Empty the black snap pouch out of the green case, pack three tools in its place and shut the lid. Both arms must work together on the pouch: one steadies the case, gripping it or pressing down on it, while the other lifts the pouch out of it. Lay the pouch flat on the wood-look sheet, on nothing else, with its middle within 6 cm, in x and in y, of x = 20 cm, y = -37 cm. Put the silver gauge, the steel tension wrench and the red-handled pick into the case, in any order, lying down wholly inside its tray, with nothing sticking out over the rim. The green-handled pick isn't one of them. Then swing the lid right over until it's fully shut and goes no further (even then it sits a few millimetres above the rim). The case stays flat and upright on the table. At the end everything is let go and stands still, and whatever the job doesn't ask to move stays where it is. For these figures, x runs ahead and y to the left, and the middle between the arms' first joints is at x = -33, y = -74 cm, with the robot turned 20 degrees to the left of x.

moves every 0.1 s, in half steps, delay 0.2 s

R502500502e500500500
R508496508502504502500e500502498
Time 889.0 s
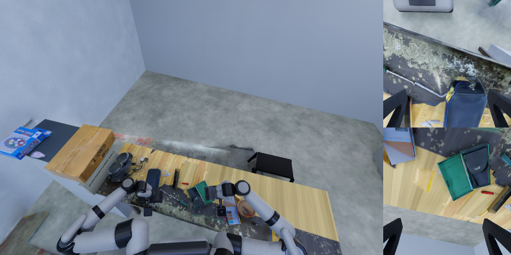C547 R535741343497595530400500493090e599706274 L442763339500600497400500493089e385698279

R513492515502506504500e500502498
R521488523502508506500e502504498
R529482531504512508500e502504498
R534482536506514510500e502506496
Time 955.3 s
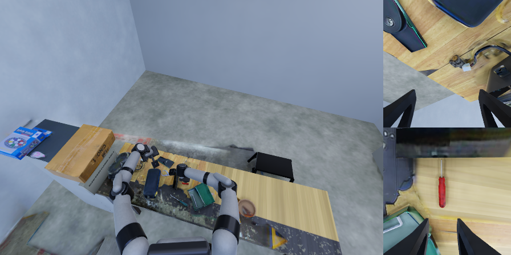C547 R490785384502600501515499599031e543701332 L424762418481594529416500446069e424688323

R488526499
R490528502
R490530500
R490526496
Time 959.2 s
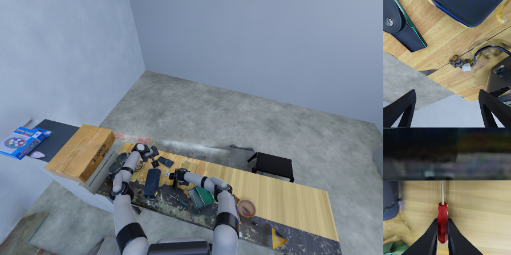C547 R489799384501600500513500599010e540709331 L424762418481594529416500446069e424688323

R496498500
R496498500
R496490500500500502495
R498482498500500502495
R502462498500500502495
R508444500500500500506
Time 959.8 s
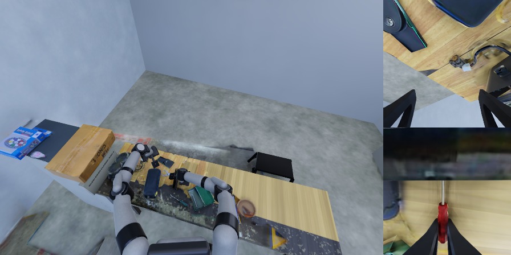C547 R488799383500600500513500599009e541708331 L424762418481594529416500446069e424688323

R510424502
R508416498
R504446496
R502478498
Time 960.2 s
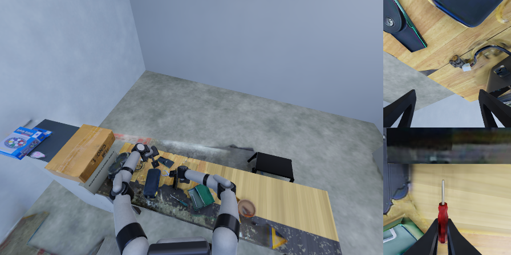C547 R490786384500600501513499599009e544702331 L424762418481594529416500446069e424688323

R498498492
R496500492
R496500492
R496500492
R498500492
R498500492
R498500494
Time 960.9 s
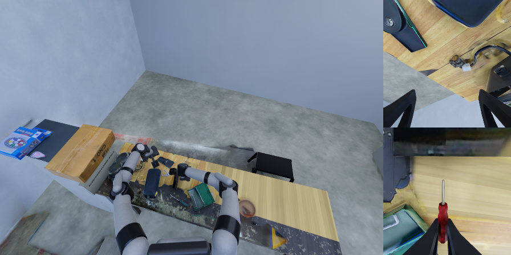C547 R490783384501600502513498599009e545699331 L424762418481594529416500446069e424688323

R498498494
R498498494
R498500494
R496498496
R496498496
R498498496
R498498496
R498498496
R498498496
R496498498e500500500
R496496504502496502500e500498500
R493496514506488502500e502494500
R491492528512482503500e502492498
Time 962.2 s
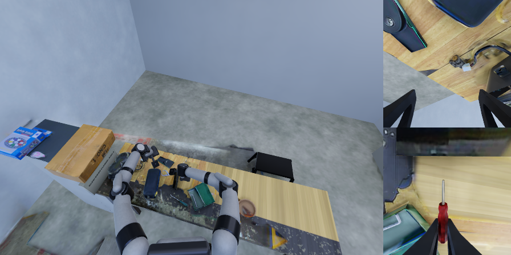C547 R490783384500600501513499599009e545699331 L424762418481594529416500446069e424688323

R490490536518476501500e504488498
R488484541522472501500e504484498
R486480545524466501500e506484498
R482476543524462501500e506482498
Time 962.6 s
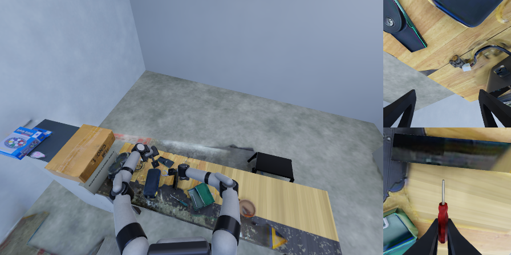C547 R487782389497599511496489599010e545698331 L424762418481594529416500446069e424688323

R480476541526458499500e506480496
R476476537526454499500e506478496
R473476527524450499500e506478496
R477476521522448497500e508476494
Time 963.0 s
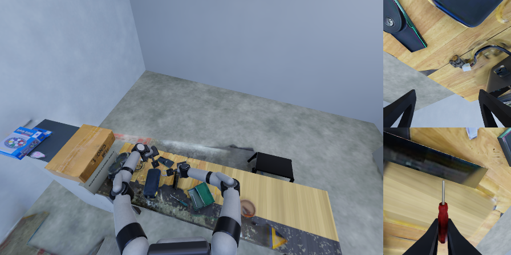C547 R483779395492597523471475593010e546695331 L424762418481594529416500446069e424688323

R483480511520446493500e508476494
R486484499518444493500e508476494
R489490487514442491500e508474494
R497494478511442488500e508476492
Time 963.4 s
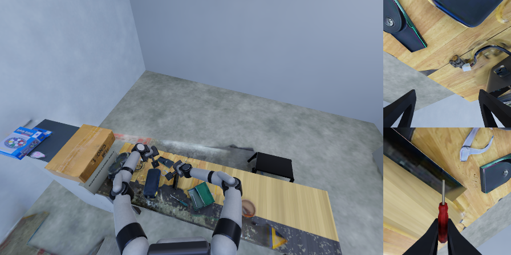C547 R477776397482593532434464567010e548690329 L424762418481594529416500446069e424688323

R503498470507442486500e508476492
R516504463505444486500e508474492
R526508457501446484500e506474492
R538510454497448482500e508476492
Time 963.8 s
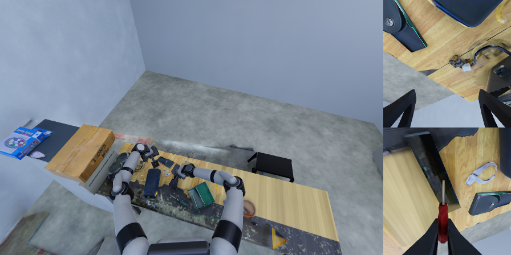C547 R477777389477594527410469532010e550686328 L424762418481594529416500446069e424688323

R546510454495452482500e506478492
R554512452493456480500e506478492
R560512453491460480500e506480492
R560506457491464482500e506480492
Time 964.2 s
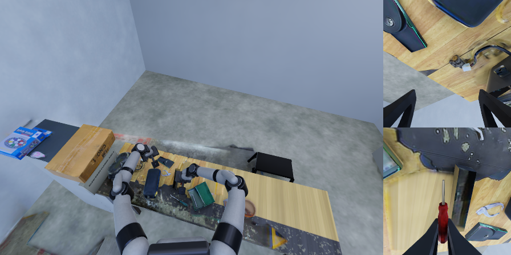C547 R485781378483597515401483499010e551682327 L424762418481594529416500446069e424688323

R562504463491468482500e506482492
R560502467491472484500e504484492
R551500472491478486500e504486494
R547498480493484488500e504488494
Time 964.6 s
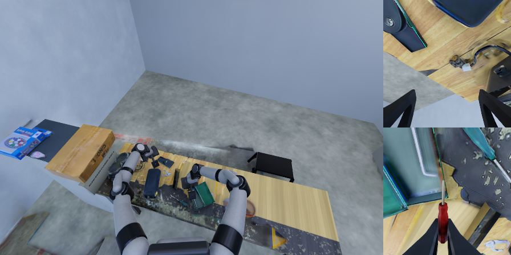C547 R497783369493600504403494476010e552679325 L424762418481594529416500446069e424688323

R535496488496488490500e502490496
R522496493498492494500e502494496
R510496496e500496498
R504496500
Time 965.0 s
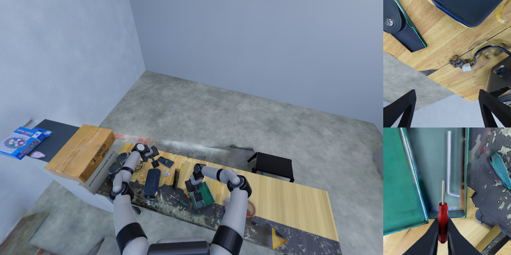C547 R504783366499600500405500469010e552678325 L424762418481594529416500446069e424688323

hold
hold
hold
hold
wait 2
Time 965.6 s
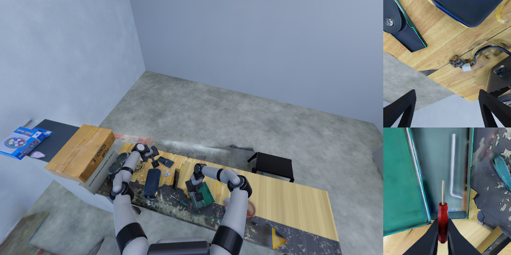C547 R504783366500600500405500468010e552678325 L424762418481594529416500446069e424688323

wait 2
R500526502
R502546504500498500500
R500542502
R496536500
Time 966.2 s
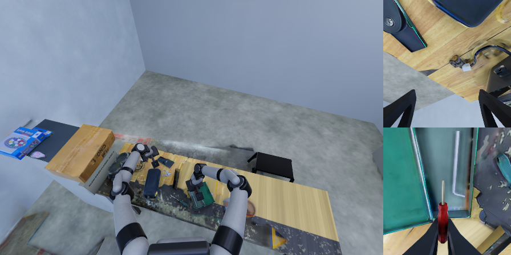C547 R506786367501600501406501466010e552679325 L424762418481594529416500446069e424688323

R496532506500500500500
R498530508
R494522500
R494516500
